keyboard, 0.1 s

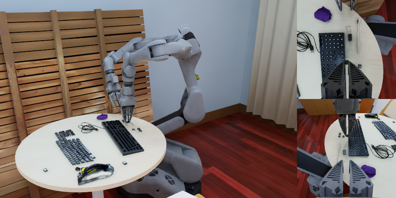R -212 726 1832, 24 81 -53, -91 0 -41, 26. L -136 749 1650, -5 100 -1, 92 5 38, 14. Base. Camera 809, 0 34 94, 100 0 0

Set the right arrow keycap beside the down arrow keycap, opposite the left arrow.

R> a2 r3 s1 L> d11 r1 w5 e1 x5
